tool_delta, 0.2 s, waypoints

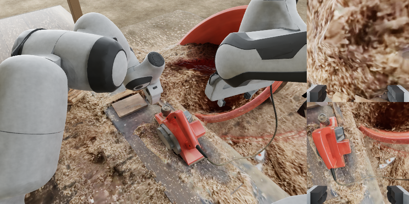R 232 420 412, 1 100 0, 95 -1 30, 76. L -71 666 731, -25 89 38, 47 45 -76, 78. Camera 725, -2 72 69, 100 3 0

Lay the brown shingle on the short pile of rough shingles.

R501499499501500501502 L474498502501502501501
